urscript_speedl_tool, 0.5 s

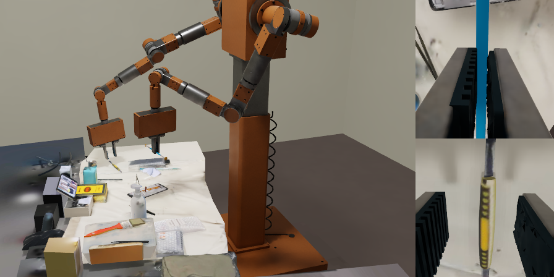R -451 829 2047, 9 100 3, 84 -9 54, 32. L -203 674 1721, -4 100 7, 84 -1 55, 4. Base. Camera 887, 0 34 94, 100 0 0

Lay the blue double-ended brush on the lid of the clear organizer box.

speedl(in_tool([0.000, 0.000, 0.000, 0.00, 0.00, 0.00]), a=5) # right
rq_move(162) # right
speedl(in_tool([-0.005, -0.052, -0.048, 0.02, 0.00, -0.22]), a=5) # left
rq_move(255) # left
set_base([0.001, 0.000, 0.001])
